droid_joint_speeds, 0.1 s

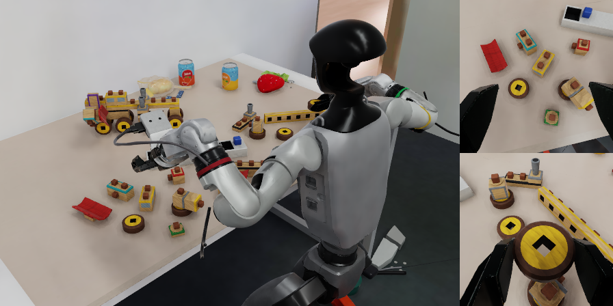R joints 7 -67 -26 -10 54 38 35, 300 -278 105, 79 36 -50, 42 -91 0, 51. L joints 31 80 81 -17 -74 80 -29, 228 326 197, 76 -11 -65, -15 -99 0, 83. Camera -525 738 754, 65 -54 -54, -64 -77 -1

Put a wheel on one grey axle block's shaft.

[0.01, 0.03, 0.03, 0.02, -0.02, -0.04, 0.00, 0.54, 0.00, 0.00, 0.00, 0.00, 0.00, 0.00, 0.00, 0.00]
